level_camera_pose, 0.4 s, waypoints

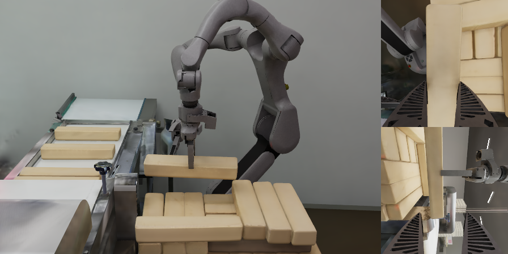R -80 677 1663, -21 1 -98, 0 -100 -1, 97. L 5 681 1496, 2 99 17, -7 17 -98, 72. Camera 876, 0 34 94, 100 0 0
R480669666479501402500400499097 L501670624502599517493517402072

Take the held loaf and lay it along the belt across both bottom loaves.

R489675660487498401500400502099 L501670624502599517493517402067
